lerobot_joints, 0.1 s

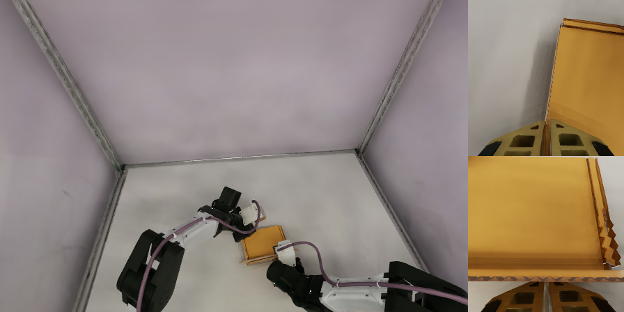R joints 58 92 30 9 35 35, 253 -84 32, 74 11 -66, 16 -99 2, 0. L joints -32 114 75 -20 26 34, 359 -3 66, 16 -61 -77, -96 -28 3, 0. Camera -41 63 884, 68 -2 -73, -7 -100 -3
{"right_j1.pos": 57.9, "right_j2.pos": 92.1, "right_j3.pos": 29.7, "right_j4.pos": 9.4, "right_j5.pos": 34.8, "right_j6.pos": 35.1, "right_grip.pos": 0, "left_j1.pos": -31.6, "left_j2.pos": 113.8, "left_j3.pos": 74.5, "left_j4.pos": -20.0, "left_j5.pos": 25.7, "left_j6.pos": 34.1, "left_grip.pos": 0}

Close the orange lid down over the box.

{"right_j1.pos": 57.9, "right_j2.pos": 92.1, "right_j3.pos": 29.7, "right_j4.pos": 9.4, "right_j5.pos": 34.8, "right_j6.pos": 35.1, "right_grip.pos": 0, "left_j1.pos": -31.8, "left_j2.pos": 114.0, "left_j3.pos": 74.4, "left_j4.pos": -18.1, "left_j5.pos": 24.2, "left_j6.pos": 32.4, "left_grip.pos": 0}
